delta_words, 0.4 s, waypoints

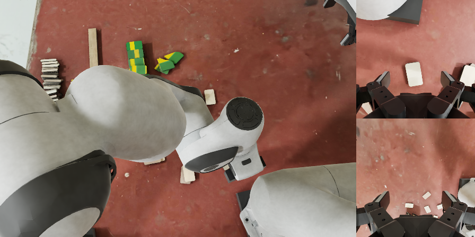R 324 609 401, 1 100 -2, 23 -2 -97, 85. L 130 929 179, 2 100 -8, -93 -1 -38, 85. Camera 966, 0 95 31, 100 0 0

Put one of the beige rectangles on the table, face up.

R near 1 tipaway 0 L right 5 up 2 away 1 tipnear 14 cw 18 tipright 3 open 1
